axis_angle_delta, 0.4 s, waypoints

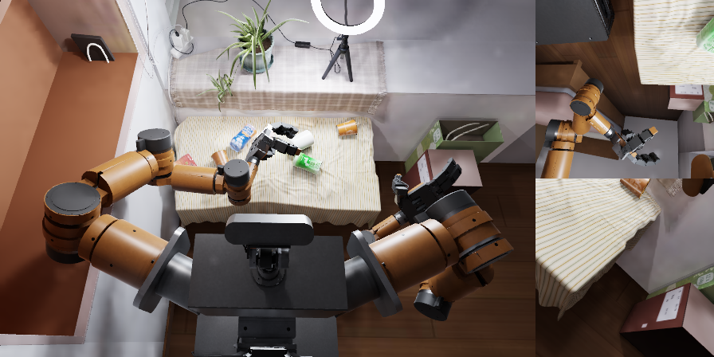R 339 -550 206, 78 -1 -63, -1 100 -2, 150, tips -94 -46 167, -184 -207 116, -161 -231 111, -37 -90 44, -19 -109 34. L 439 -92 251, -19 -94 -27, 67 7 -74, 111, tips -95 59 160, -147 176 146, -123 197 144, -37 91 42, -19 109 34. Camera -221 3 1391, 42 0 -91, 1 -100 1

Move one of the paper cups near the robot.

right index: 0.0 0.0 0.0; middle: 0.0 0.0 0.1; little: 0.0 0.0 0.0
left position: 0.6 8.4 -3.5; rotation: 1.00 0.03 -0.09 26.3; gripper: 11.0; thumb: 0.0 0.0 0.0; index: -0.1 0.1 0.0; middle: 0.0 0.0 0.0; ring: 0.0 0.0 0.0; little: 0.0 0.0 0.1
